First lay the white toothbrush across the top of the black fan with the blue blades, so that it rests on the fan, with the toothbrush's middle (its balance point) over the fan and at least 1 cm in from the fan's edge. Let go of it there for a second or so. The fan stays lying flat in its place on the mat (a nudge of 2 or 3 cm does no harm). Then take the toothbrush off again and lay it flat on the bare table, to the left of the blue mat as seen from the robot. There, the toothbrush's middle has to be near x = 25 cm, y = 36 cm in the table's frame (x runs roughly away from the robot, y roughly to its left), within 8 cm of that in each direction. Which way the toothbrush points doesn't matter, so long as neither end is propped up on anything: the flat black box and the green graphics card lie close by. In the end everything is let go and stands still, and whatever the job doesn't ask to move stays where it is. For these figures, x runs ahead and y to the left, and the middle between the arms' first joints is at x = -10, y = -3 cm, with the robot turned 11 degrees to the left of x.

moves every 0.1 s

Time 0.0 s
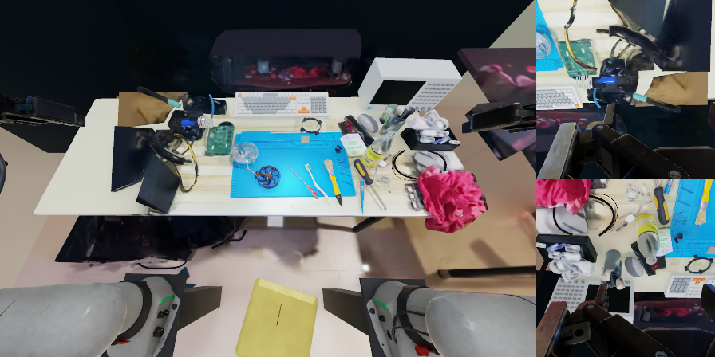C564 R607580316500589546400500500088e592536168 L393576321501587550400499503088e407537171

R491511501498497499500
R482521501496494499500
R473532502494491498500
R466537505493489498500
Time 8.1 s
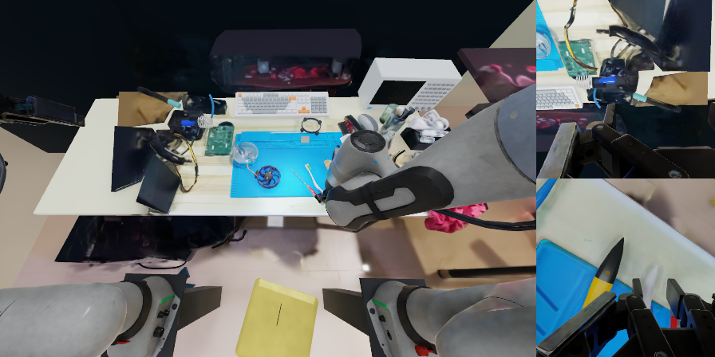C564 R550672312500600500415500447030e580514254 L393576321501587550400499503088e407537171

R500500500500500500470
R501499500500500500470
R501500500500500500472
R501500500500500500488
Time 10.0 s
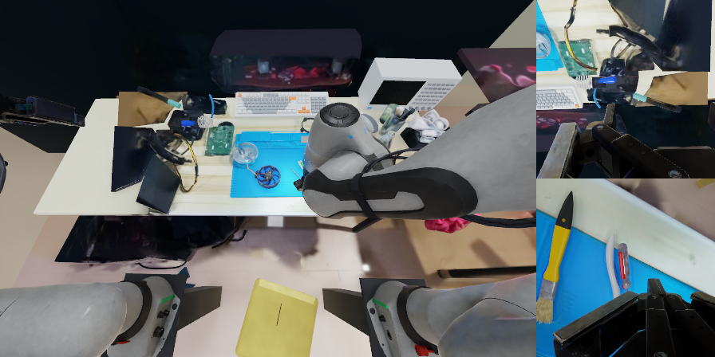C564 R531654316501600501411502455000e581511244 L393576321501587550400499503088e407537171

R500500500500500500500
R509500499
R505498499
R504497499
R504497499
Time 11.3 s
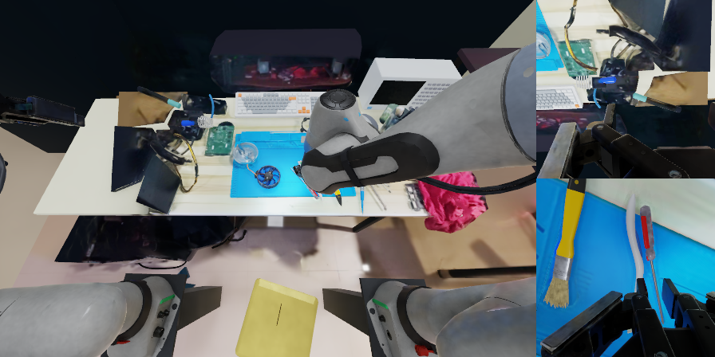C564 R534659331501600502408501461022e578515256 L393576321501587550400499503088e407537171

R499518534
R499519528499501501500
R499520521
R499519516
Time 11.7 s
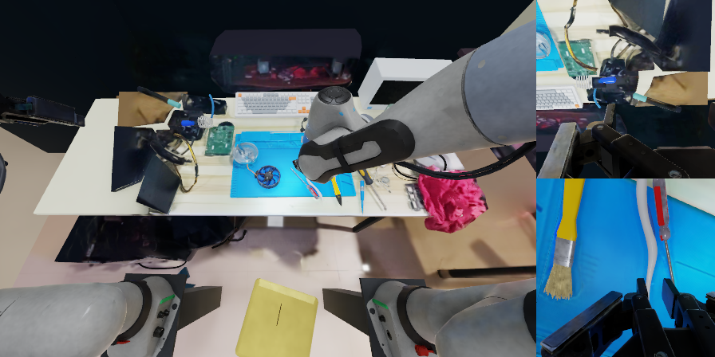C564 R534663338500600501407500463022e576518263 L393576321501587550400499503088e407537171

R499517512
R499514510
R499513508
R499512507
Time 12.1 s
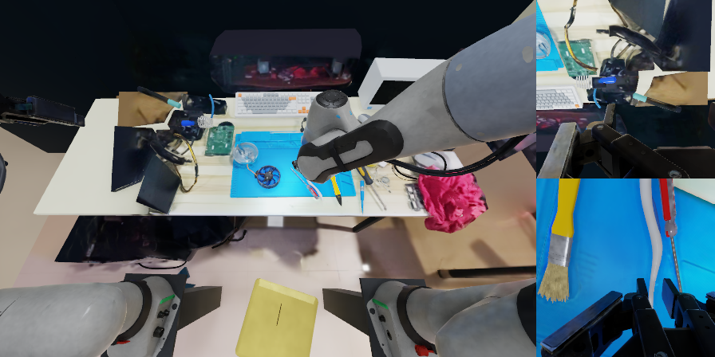C564 R534667339500600501407500463022e575520267 L393576321501587550400499503088e407537171

R499512506
R499512506
R499510505
R499507505
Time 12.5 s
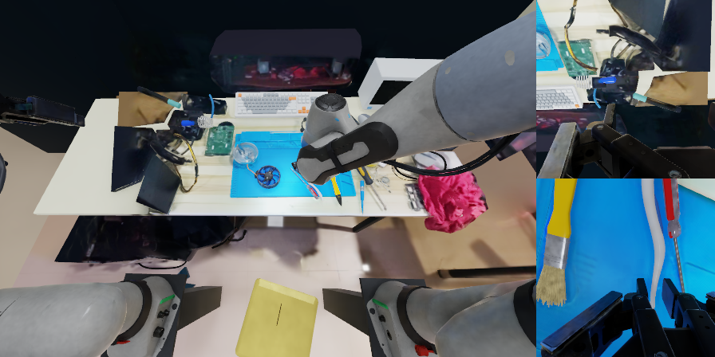C564 R534670339500600501407500463022e574522269 L393576321501587550400499503088e407537171

R500505505
R500503505
R500502505
R499502504
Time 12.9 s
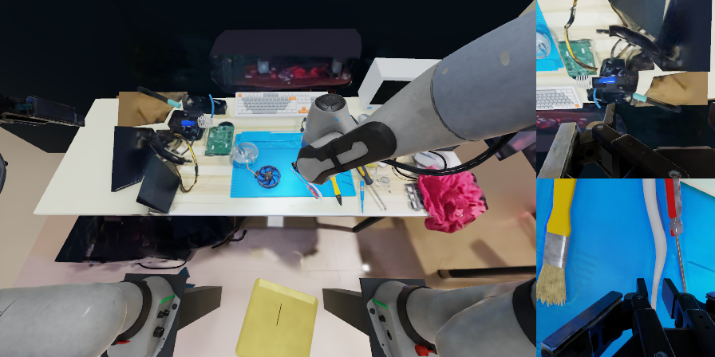C564 R534670340500600501407500463022e574522269 L393576321501587550400499503088e407537171

R499502503
R500502501
hold
hold
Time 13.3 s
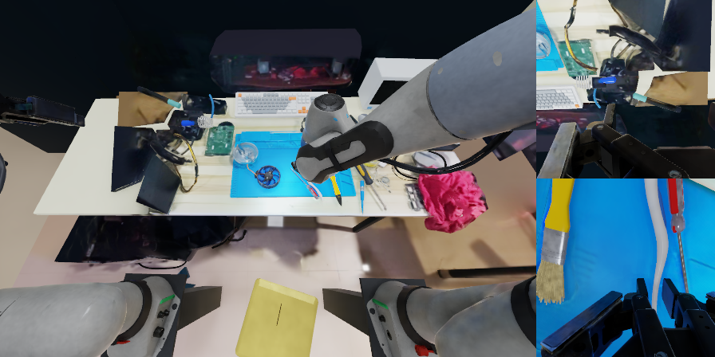C564 R533671341500600501407500462022e574523270 L393576321501587550400499503088e407537171

hold
hold
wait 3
R500498499500501500478
R500498499500501500478
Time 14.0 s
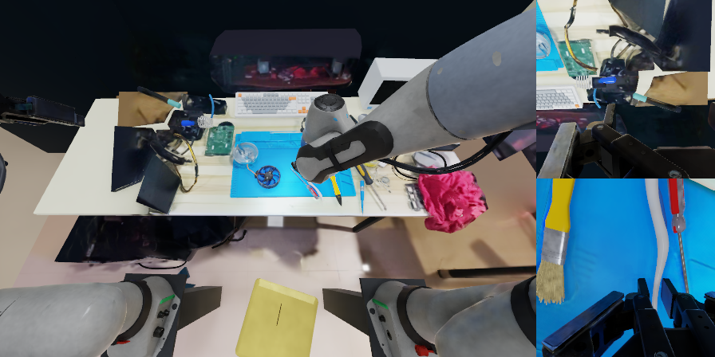C564 R534671341500600501407500462013e574523270 L393576321501587550400499503088e407537171

R500498499500501500480
R500499499500501500494
R500499499500501500494
R500499499500501500494
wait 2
R500486499
R500473499
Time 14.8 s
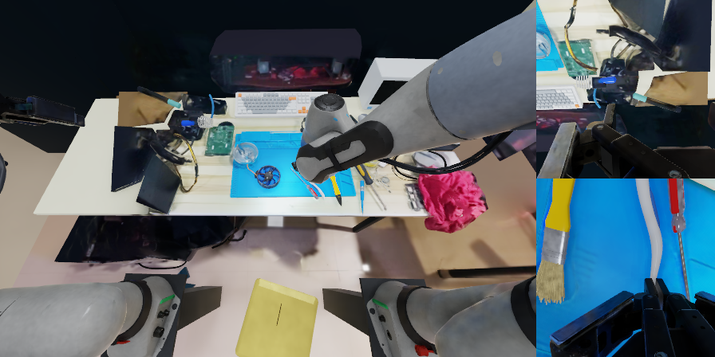C564 R534670341500600501407500462006e574522269 L393576321501587550400499503088e407537171

R492460500499502500494
R484450500499504500494
R469457500498507500494
R456470498498509501494
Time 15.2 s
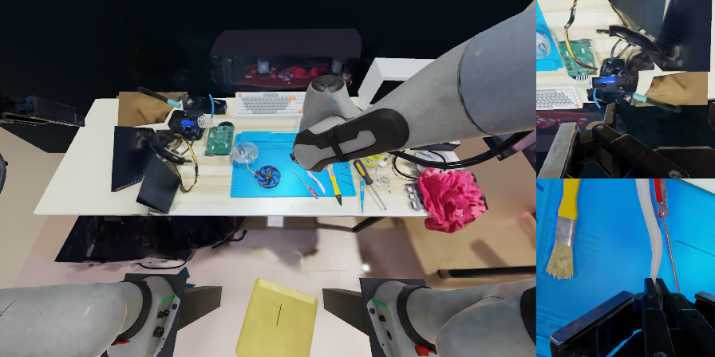C564 R530659343501600501406502466006e575519264 L393576321501587550400499503088e407537171

R450484497497509501494
R446496498497509501494
R444502500496510501494
R444507504496510501494
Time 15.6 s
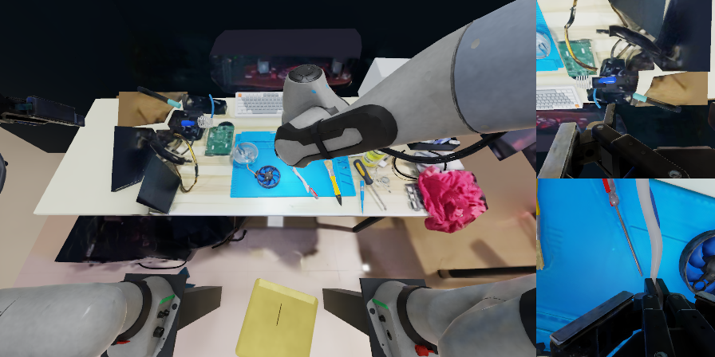C564 R517653342502600500403502474006e572520264 L393576321501587550400499503088e407537171

R443512506496510501494
R445514506496510501494
R452515505496509501494
R460518504496507501494
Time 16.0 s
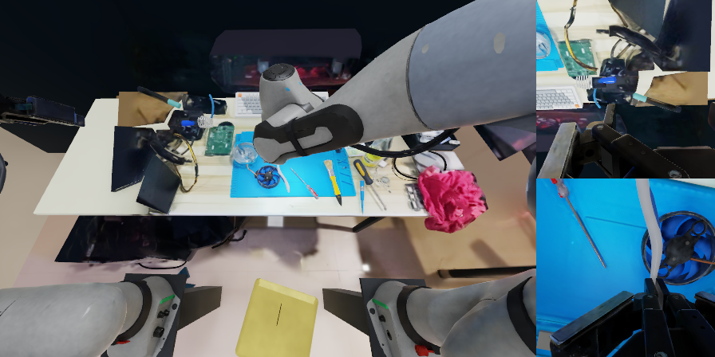C564 R504655344502600499402501483006e566524268 L393576321501587550400499503088e407537171

R468520503496505501494
R474520502497504501494
R477519501497504501494
R482517500498503501494
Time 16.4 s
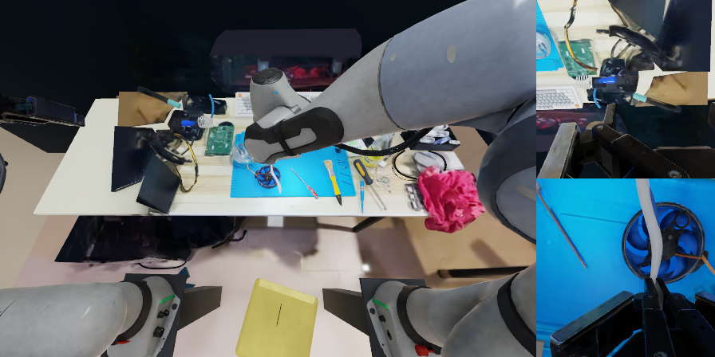C564 R499659345502600497401501486006e563528272 L393576321501587550400499503088e407537171

R485516500498502501494
R488516499
R489516500
R489516500
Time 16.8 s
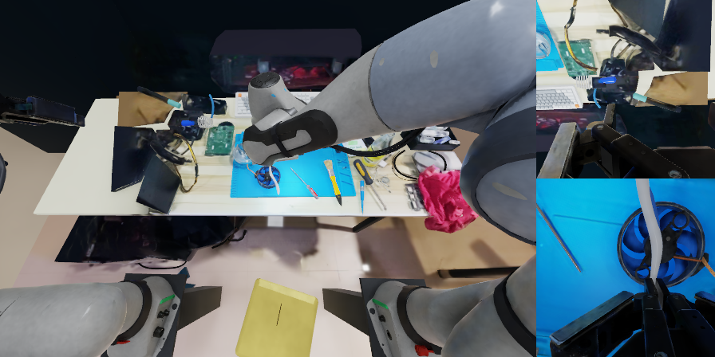C564 R498662345502600496401501486006e562529273 L393576321501587550400499503088e407537171

R489514500
R489512501
R489510501
R489508501
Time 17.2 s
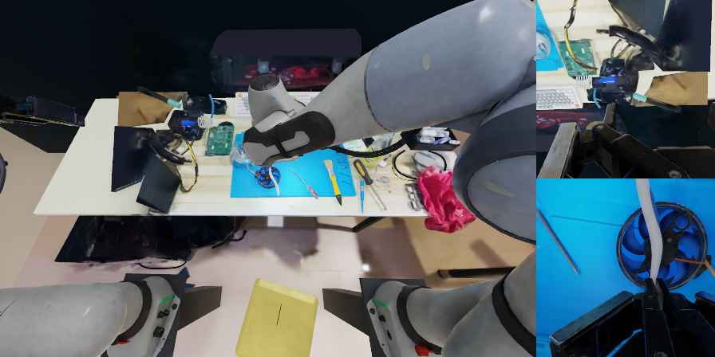C564 R498663344502600495401501487006e561530274 L393576321501587550400499503088e407537171

R489507501
R490507501
R491507501
R494506500
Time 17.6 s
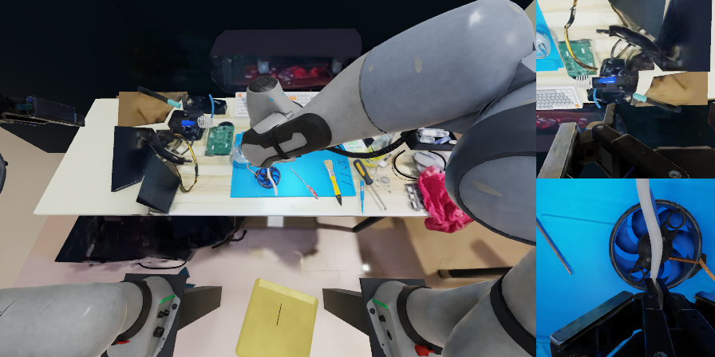C564 R496665345501600496401501487006e561531275 L393576321501587550400499503088e407537171

R496503501
hold
hold
hold
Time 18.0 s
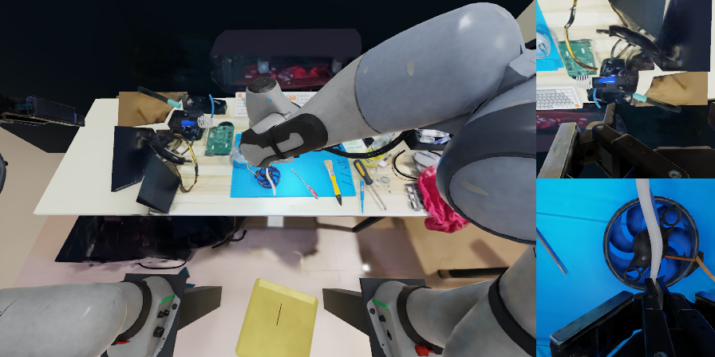C564 R495665345501600496401500488006e560532275 L393576321501587550400499503088e407537171

R501499498
R501499498
R501499498
R502499498
R502499499
R502499499
R502499499
R502499499500500500534
R502499499500500500534
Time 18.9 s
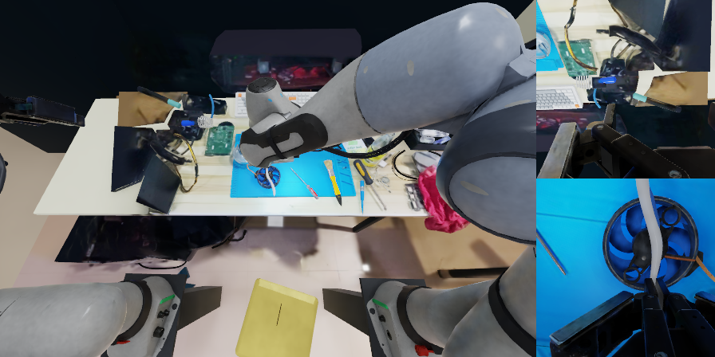C564 R495665345500600496401500488013e560532275 L393576321501587550400499503088e407537171

R502498499500500500533
R501498498500500500520
R504495485500494500507
R508493472500489500500
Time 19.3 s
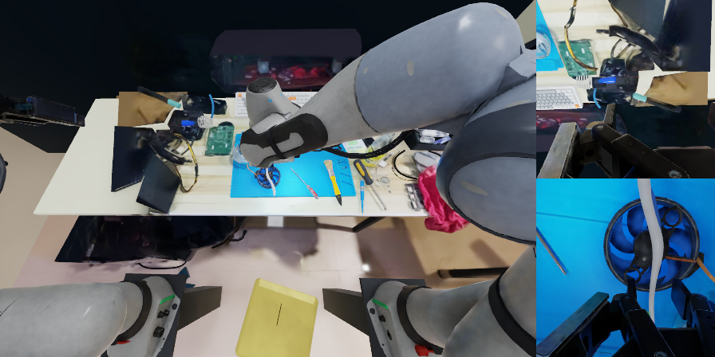C564 R496666344501600495401500485040e560531275 L393576321501587550400499503088e407537171

R511491458500486500500
R513489450500487500500
R513488453501489500500
R514490457502492500500
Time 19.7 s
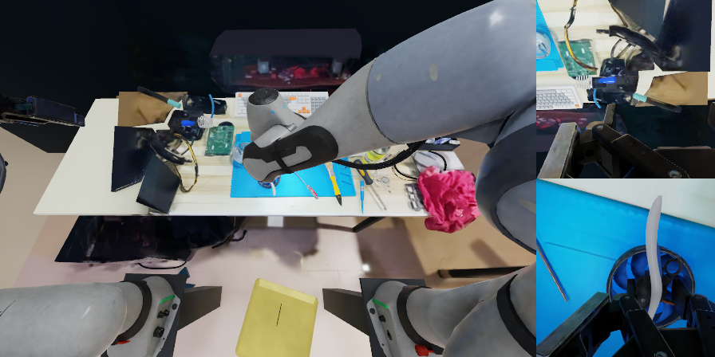C564 R498665332502600494403500474040e562527270 L393576321501587550400499503088e407537171

R513492464502495501500
R511495470502496501500
R510496475502497501500
R507496480
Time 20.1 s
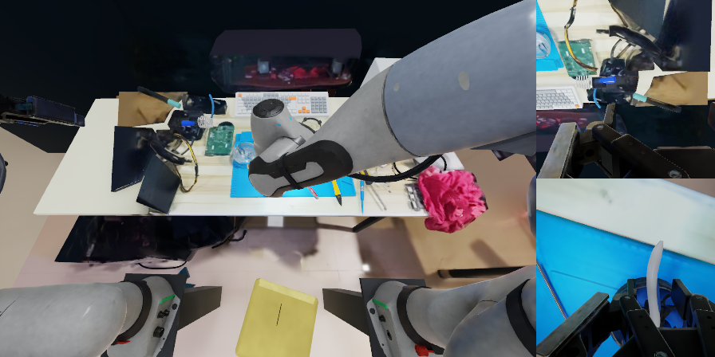C564 R500665325502600494404500471040e564523266 L393576321501587550400499503088e407537171

R505496483
R504495485
R503495486
R503495486
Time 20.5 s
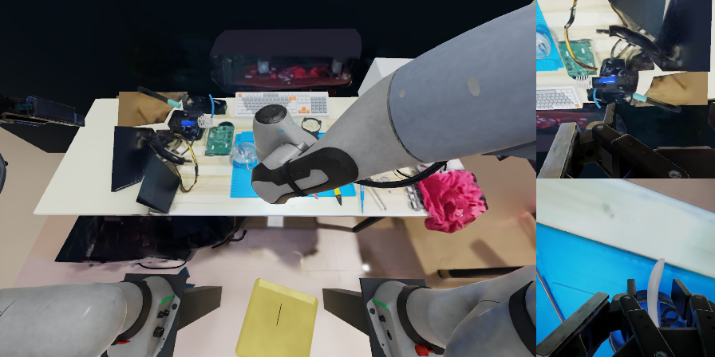C564 R502665321502600494405500470040e565522264 L393576321501587550400499503088e407537171

R503495486
R502494488
R501494491
R500493493
